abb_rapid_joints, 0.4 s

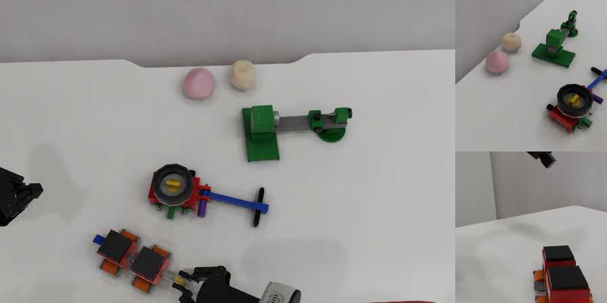R joints 1 126 -147 -46 -10 -31 14, 237 100 51, 45 82 -35, 88 -48 1, 15. L joints -11 -64 113 70 57 59 -94, 348 299 190, 32 -59 -74, -88 -48 0, 0. Camera 95 37 796, 45 -2 -90, -5 -100 0
T_ROB_R: MoveAbsJ [1.0,126.0,-146.6,-46.2,-10.5,-31.1,14.0], vmax, fine, tool0;
T_ROB_R: g_MoveTo 14.8;
T_ROB_L: MoveAbsJ [-11.2,-63.8,113.3,69.6,56.6,59.4,-94.4], vmax, fine, tool0;
T_ROB_L: g_MoveTo 0.0;

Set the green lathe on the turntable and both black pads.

T_ROB_R: MoveAbsJ [-2.9,119.9,-149.0,-54.6,-10.7,-29.2,14.7], vmax, fine, tool0;
T_ROB_R: g_MoveTo 13.7;
